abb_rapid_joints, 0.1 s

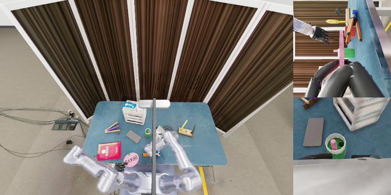R joints 106 -97 15 -94 50 95 -1, 422 -42 153, 41 60 -68, 82 -57 -1, 33, tips -14 95 116, -32 119 142, -31 74 86, -43 74 67, -58 71 57. L joints -32 -65 15 -104 126 21 205, 143 190 76, 57 -82 0, 0 0 -100, 6, tips 16 99 108, 42 103 136, 34 77 77, 47 83 63, 62 81 51. Camera -63 18 1289, 62 2 -79, 3 -100 0
T_ROB_R: MoveAbsJ [106.1,-97.4,15.3,-93.9,49.6,95.3,-1.4], vmax, fine, tool0;
T_ROB_R: g_MoveTo 33.5;
T_ROB_R: Set_thumb [-14.4,95.4,116.1];
T_ROB_R: Set_index [-31.8,118.6,142.0];
T_ROB_R: Set_middle [-31.1,74.1,86.0];
T_ROB_R: Set_ring [-42.6,74.4,67.1];
T_ROB_R: Set_little [-58.5,71.3,57.2];
T_ROB_L: MoveAbsJ [-31.9,-65.3,14.6,-103.7,126.1,20.7,204.9], vmax, fine, tool0;
T_ROB_L: g_MoveTo 6.1;
T_ROB_L: Set_thumb [16.0,99.1,108.1];
T_ROB_L: Set_index [42.3,103.0,135.8];
T_ROB_L: Set_middle [33.7,76.9,77.0];
T_ROB_L: Set_ring [46.7,83.4,62.7];
T_ROB_L: Set_little [61.5,80.9,51.3];

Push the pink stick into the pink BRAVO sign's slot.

T_ROB_R: MoveAbsJ [107.7,-99.7,15.6,-91.0,49.9,95.1,-2.7], vmax, fine, tool0;
T_ROB_R: g_MoveTo 31.0;
T_ROB_R: Set_thumb [-14.4,95.3,116.2];
T_ROB_R: Set_index [-31.8,118.7,142.1];
T_ROB_L: g_MoveTo 0.0;
T_ROB_L: Set_index [42.2,102.8,135.7];
